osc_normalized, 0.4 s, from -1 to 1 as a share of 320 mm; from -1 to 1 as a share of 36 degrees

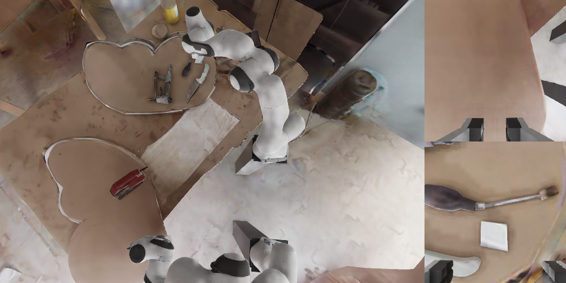R 451 -869 180, -3 -4 -100, -8 -100 5, 78. L 597 259 81, 3 3 -100, -98 -22 -3, 19. Camera 304 2 1289, 2 -25 -97, -100 -7 0

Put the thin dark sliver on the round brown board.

[0.000, 0.000, 0.000, 0.000, 0.000, 0.000, -0.99, -0.001, -0.080, -0.006, -0.006, 0.010, -0.066, 0.51]
